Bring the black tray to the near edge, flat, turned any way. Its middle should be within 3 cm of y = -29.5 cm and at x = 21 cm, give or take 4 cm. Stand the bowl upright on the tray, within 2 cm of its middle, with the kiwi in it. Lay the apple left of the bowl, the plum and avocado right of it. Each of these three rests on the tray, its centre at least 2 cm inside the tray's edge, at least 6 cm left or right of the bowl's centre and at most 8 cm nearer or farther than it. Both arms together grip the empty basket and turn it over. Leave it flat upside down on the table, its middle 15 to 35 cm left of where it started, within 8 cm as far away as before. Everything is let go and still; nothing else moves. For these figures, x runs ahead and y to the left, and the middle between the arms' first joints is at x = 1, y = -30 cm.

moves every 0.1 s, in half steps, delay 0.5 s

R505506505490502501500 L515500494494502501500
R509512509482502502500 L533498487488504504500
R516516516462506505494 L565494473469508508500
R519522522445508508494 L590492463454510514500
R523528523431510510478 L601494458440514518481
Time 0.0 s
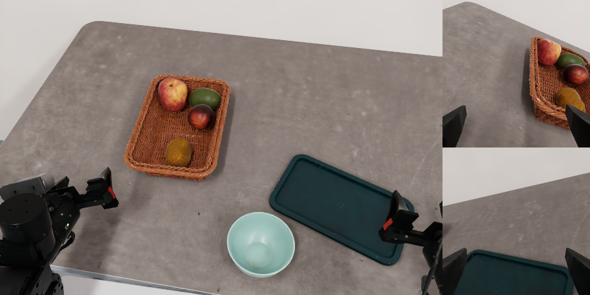C552 R582639332502517598596528493088 L437651352513530595593465498088

R525534519425512510481 L599498456432512521481
R524536515423514511473 L600502452428516520474
R524538511423514511482 L600504448426518520484
R523538507421514511477 L603506443424522523481
R523536505421514511485 L605506443422524523489
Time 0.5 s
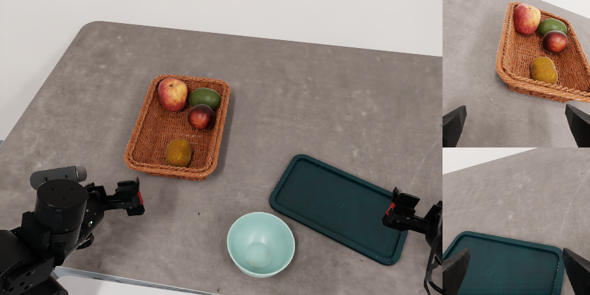C552 R586645337504556583594527477070 L459649344522561576596474493075

R523538503423514511492 L605510441428522522494
R523540503424512508500 L603512439434520521500
R518534498442510506500 L572516452454514516500
R513526490458508504500 L542516468471508512500
R509512489478506501500 L512510482487504508500
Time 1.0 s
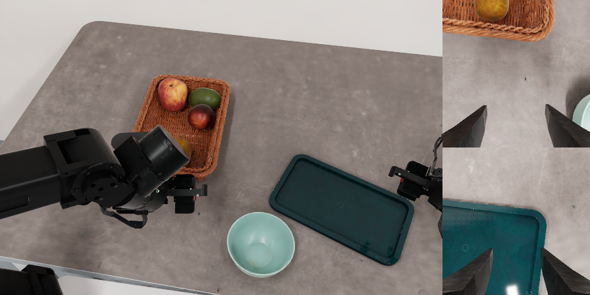C552 R590652342503592540589515458035 L483648335519593531598484489046

R505506491488502500500 L501506492493502505500
R505500491494502499500 L495502497
R505502493 L496502499
R505502493 L496502499
R505502495 L496502499
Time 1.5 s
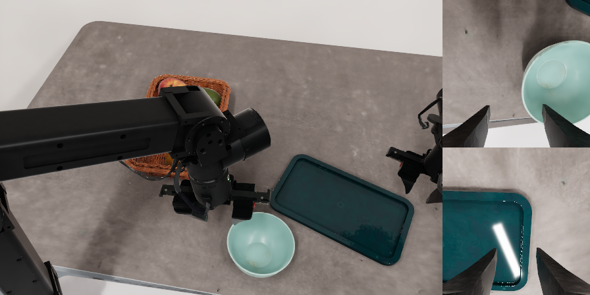C552 R593658344499600502586502449035 L500651327512599497598488483045

R503502495 L496502499
hold
hold
hold
hold
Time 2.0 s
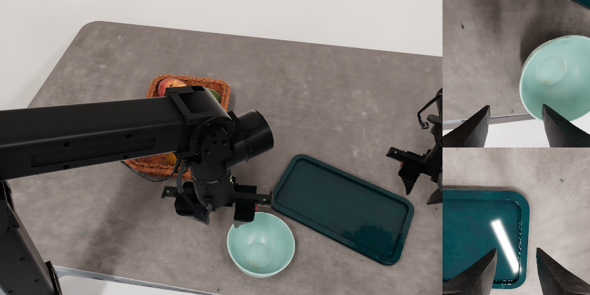C552 R593658343499600500586500449035 L500651326511599496598488483045

R502508500 L502506500
R504516499 L504510499
R508536497 L509526495
R510550499 L513538490
R506558501 L513554492
R503560504 L512562496
R501552504 L508560499
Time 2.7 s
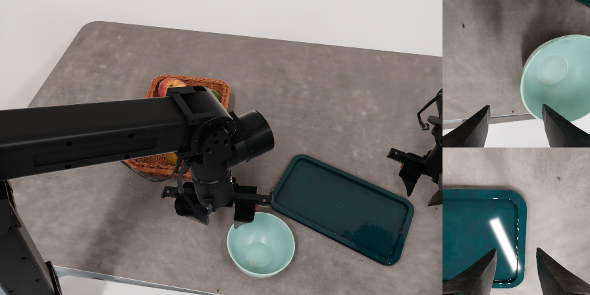C552 R594659343500600499585500448035 L500652326510599496598489483045

R501544504 L508552499
R501532506 L508534501
R501524504 L504522499
R500516502 L502512500502500500460
R500512500 L498508498502500502460
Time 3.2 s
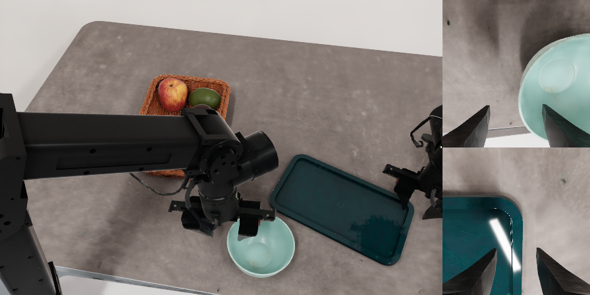C552 R595672342500600498585499447035 L502664325510599496598490483045

R500506500 L498506498500500502468
R500506500 L497504496500500502488
R500506500 L496506499500500502494
R500506500 L496506499500500502494
R500506498 L496506499500500502494
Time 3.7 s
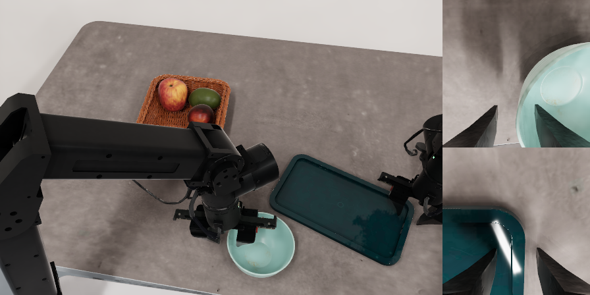C552 R595676342500600499585500447035 L503668325511599497598489483009

R500506500 L496504499
R498504500 L496504499
R500504500 L496504499
R500504500 L496504499
R500504498 L496504499
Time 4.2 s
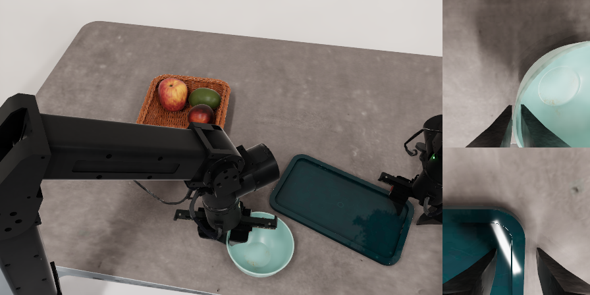C552 R595676342500600499585500448035 L503668325511599497598489483006

R500506500 L498504500
R500506500 L498504500
R500504500 L498504500
R500504500 L496504499
R498504500 L498504500
R500506498 L498504498
R500504498 L498504500
R498504500 L498504500
R500502500500498500474 L496490501
R500500498500498500474 L496474501
R501500496498498498485 L463462507
R501500494498500498492 L429454514
R501498494498500498492 L406460519
R501496494498500498492 L403468517
